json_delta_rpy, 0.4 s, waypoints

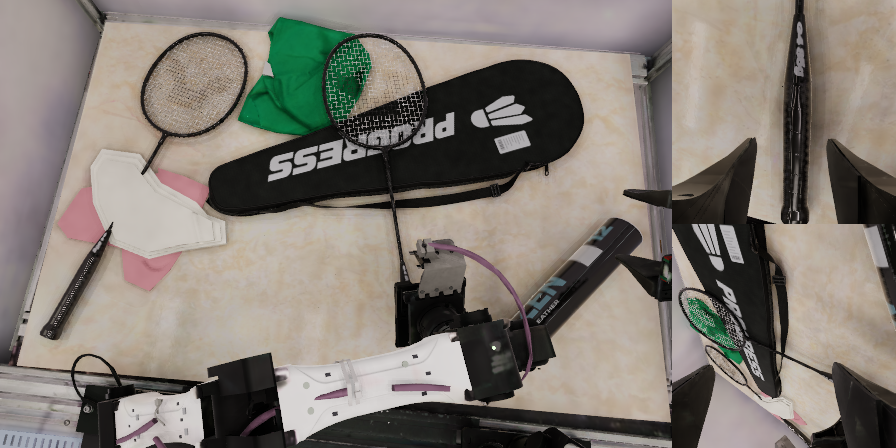R 332 -377 216, 55 13 -83, -81 -17 -56, 86. L 202 -116 78, 52 21 -83, 25 -97 -9, 51. Camera 149 3 776, 25 3 -97, 10 -99 -1

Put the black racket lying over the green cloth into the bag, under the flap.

{"right": {"position": {"x": -0.1, "y": 0.2, "z": -0.2}, "rotation": {"roll": 0.1, "pitch": 0.0, "yaw": 0.0}}, "left": {"position": {"x": 19.2, "y": 4.5, "z": -60.7}, "rotation": {"roll": -1.5, "pitch": 0.0, "yaw": -0.7}, "grip": 0.58}}
